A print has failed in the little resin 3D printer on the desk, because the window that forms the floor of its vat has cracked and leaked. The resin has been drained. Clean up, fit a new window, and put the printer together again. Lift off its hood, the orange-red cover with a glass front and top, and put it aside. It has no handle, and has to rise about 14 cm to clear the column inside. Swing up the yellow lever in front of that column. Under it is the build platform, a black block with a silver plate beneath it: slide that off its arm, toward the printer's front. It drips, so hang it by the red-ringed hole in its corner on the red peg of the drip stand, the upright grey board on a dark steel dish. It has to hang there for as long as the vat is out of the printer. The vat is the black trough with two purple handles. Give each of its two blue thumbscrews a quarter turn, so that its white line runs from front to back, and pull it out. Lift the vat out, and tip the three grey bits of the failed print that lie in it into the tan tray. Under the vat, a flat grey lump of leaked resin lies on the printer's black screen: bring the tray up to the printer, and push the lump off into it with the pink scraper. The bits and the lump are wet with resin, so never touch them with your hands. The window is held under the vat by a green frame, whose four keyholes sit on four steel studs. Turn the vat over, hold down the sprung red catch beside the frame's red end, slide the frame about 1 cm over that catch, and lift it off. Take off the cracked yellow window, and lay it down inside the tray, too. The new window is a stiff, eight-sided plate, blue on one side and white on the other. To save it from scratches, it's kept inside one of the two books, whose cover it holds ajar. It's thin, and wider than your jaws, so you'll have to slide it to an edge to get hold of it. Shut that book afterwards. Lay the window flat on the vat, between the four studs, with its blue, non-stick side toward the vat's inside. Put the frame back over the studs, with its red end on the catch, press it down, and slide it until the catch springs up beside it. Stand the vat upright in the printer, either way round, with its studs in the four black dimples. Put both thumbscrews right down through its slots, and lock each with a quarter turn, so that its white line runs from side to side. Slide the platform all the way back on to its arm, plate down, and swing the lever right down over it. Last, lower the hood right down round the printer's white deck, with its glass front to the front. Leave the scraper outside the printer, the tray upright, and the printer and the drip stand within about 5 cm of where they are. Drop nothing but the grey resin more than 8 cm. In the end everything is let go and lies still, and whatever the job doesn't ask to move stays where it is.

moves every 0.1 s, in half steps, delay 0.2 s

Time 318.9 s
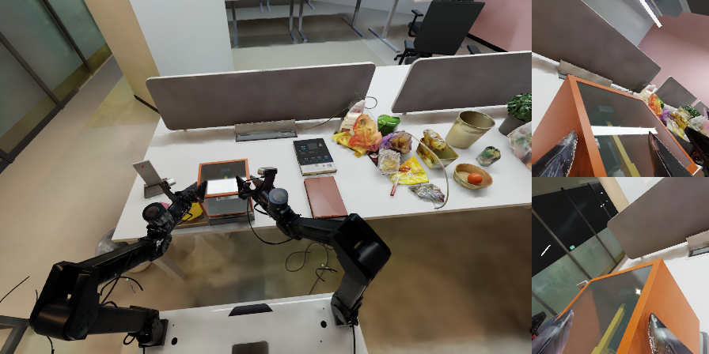C550 R476653374437496578562559552064 L438654369544496590572442462064

R456496461510474507500 L547496479510526499500
R454500463508472505500 L547500479508526499500
R454498463508472505500 L547502479508526499500
R454502463506472502500 L547506479504526498500
R454500463504472502500 L547504481504526500500
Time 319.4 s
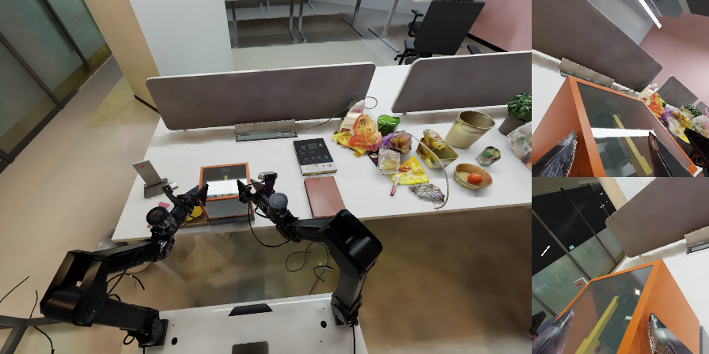C550 R476657374438496578562559552064 L438658370544495590572442461064

R454502465504472500500 L547504481502528500500
R454506465502472500500 L547508481500528500500
R454510465500472498500 L549512481498528500500
R454514465498472498500 L549516483496528500500
R454520467498472496500 L549520483494528500500
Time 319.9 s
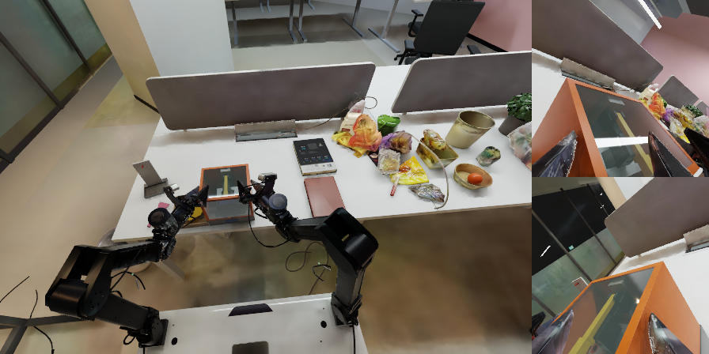C550 R475658375438495578562559553064 L438659370544494590572442461064

R454520465498472496500 L547520481494528500500
R454518463496472496500 L549520479494528500500
R454518463496472496500 L549520479492528499500
R454520463496472496500 L549520479492528501500
R454518463496472496500 L550520477492528501500
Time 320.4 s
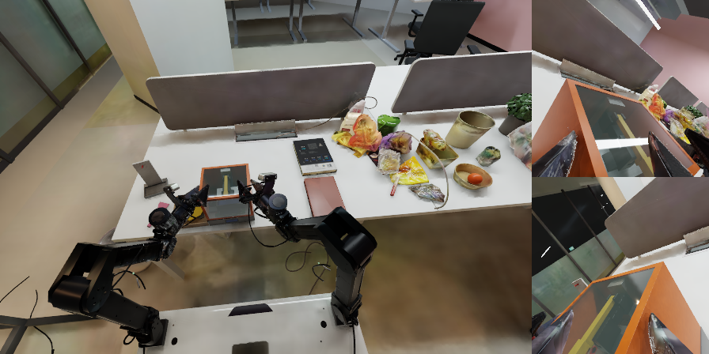C550 R475658375438494578562558553064 L438659371544493590572443461064

R454518463496472496500 L550520477492528501500
R454518463496472496500 L550520477492528499500
R454518463496472496500 L550520477492528499500
R454518463496472496500 L550520477492528499500
R460520467496474496500 L543520481492526499500
R464520470496476496500 L539520483492522499500
R473520478496482496500 L529522486492518499500
R483520485496488496500 L519522491492512499500
R490522493496492496500 L508522495492508499500
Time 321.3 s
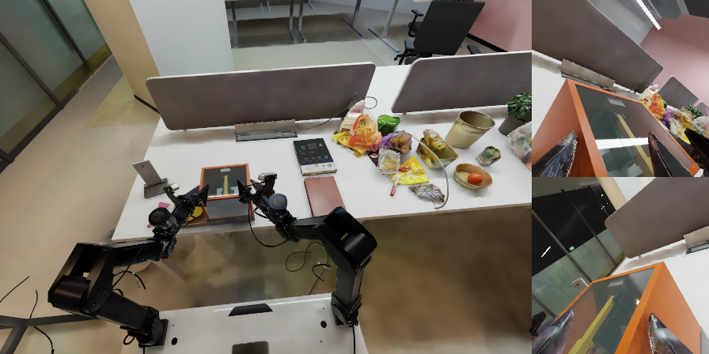C550 R475658375438494578561558553064 L438659371544493590572443461064

R500522502496498496500 L500522500492502499500
R516516503494498496500 L484516499492502499500
R530508504494500496500 L468510496492500501500
R545500485 L460504475494502502500
R548500469 L465502460494502500500
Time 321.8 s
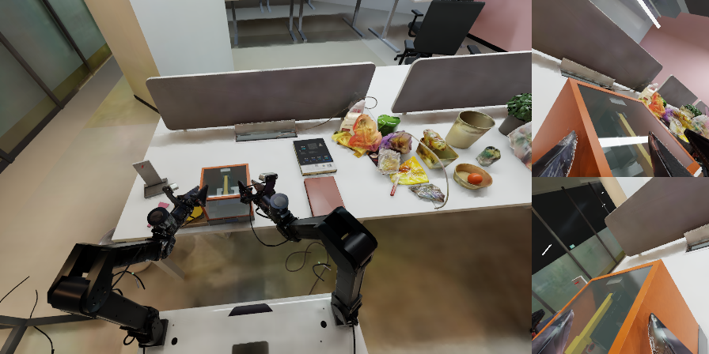C550 R478659376437496578562559553064 L435658371544494590572442461064

R540502467 L473504458494504500500
R521506481 L486510475492504499500
R517508485 L489512481492504499500
R519512483 L487514479492502499500
R521510483 L485510479494502500500
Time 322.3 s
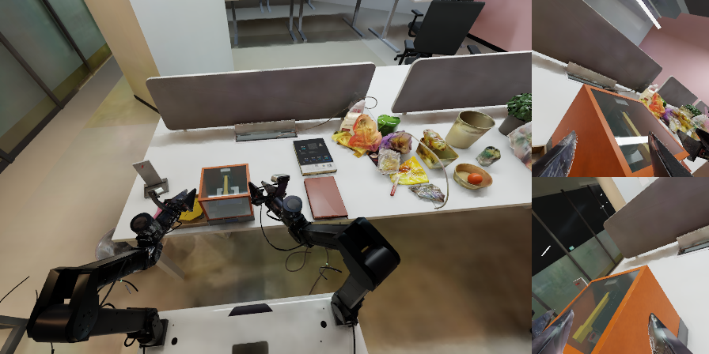C550 R487656370437495578561559553064 L428656364544494589572443461064

R517510487 L489512481494502500500
R513510489 L493512486494502500500
R511512491 L493512487492502499500
R511512491 L493512487492502499500
R511512491 L493514487494502498500
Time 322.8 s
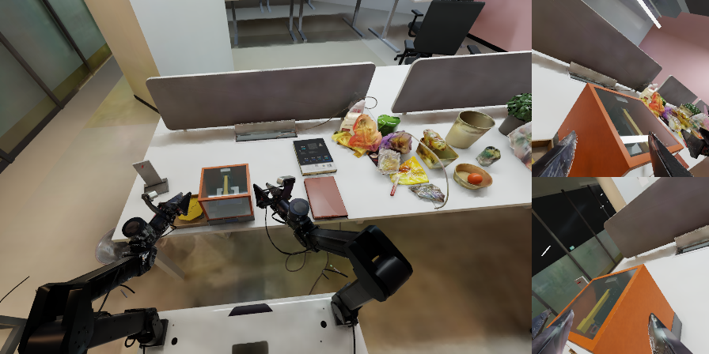C550 R491655367438495578561559553064 L425654360544494590572443461064

R509510491 L495516490494502498500
R504514494 L498512494494502498500
R500514498 L500510498
R500516500 L502514498494502500500
R500514500 L502514500494502500500
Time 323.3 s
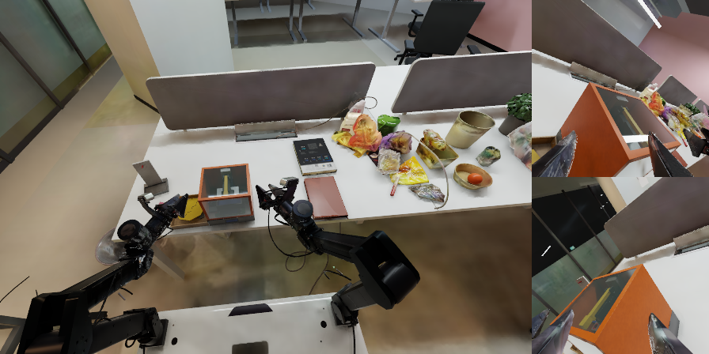C550 R493654366438495578561559553064 L423654358544495590572443461064

R498514498 L502514500494502500500
R498514498 L502514500
R500512500 L500512500
R500508500 L500508500
R500506500 L500506500
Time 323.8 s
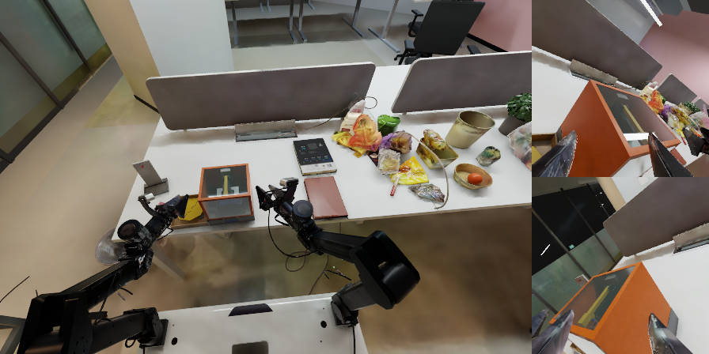C550 R493655365437496578562559552064 L423655358545496589572442462064

hold
hold
hold
hold
hold
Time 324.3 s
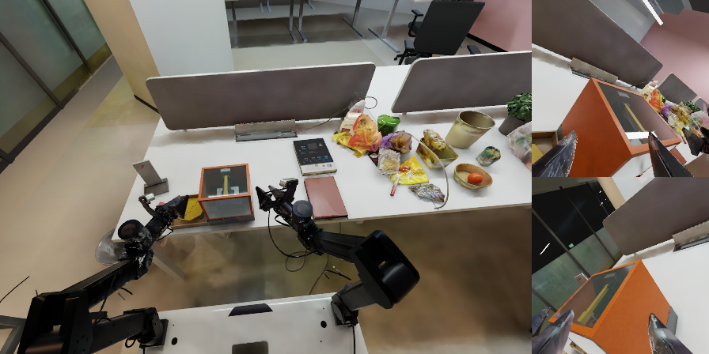C550 R493656365437497578562559552064 L423656358545497589572442462064

hold
hold
hold
hold
hold
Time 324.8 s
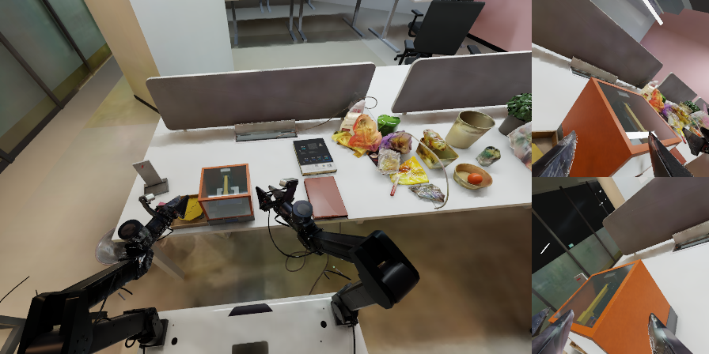C550 R493656365437497578562559552064 L423656358545497589572442462064

hold
hold
hold
hold
hold
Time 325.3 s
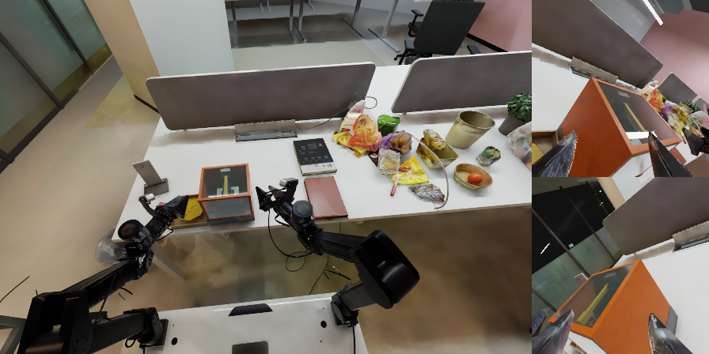C550 R493656365437497578562559552064 L423656358545497589572442462064

done
